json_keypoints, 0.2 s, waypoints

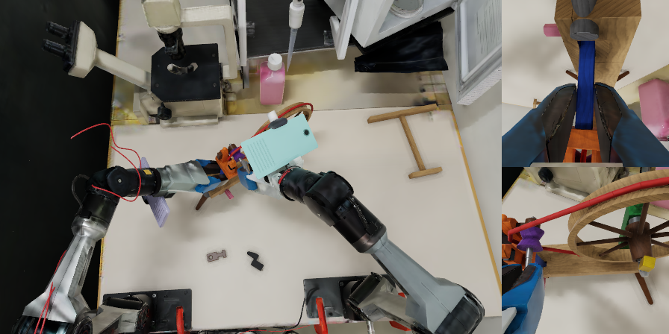R 301 -23 226, 53 44 -73, 44 -87 -20, 9. L 317 41 156, 24 -60 -77, 90 44 -6, 16. Camera 46 -24 984, 32 -1 -95, -7 -100 -1
{"right": {"points": [237.5, -75.2, 313.9, 294.3, -10.5, 229.1, 307.0, -35.4, 223.4]}, "left": {"points": [288.2, 112.5, 247.9, 332.8, 48.5, 154.9, 301.0, 32.9, 157.2]}}

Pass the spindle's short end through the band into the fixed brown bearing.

{"right": {"points": [238.3, -75.8, 314.9, 292.8, -6.8, 231.0, 309.9, -40.3, 223.3]}, "left": {"points": [288.1, 112.4, 248.0, 325.7, 45.1, 155.5, 307.8, 36.3, 156.7]}}
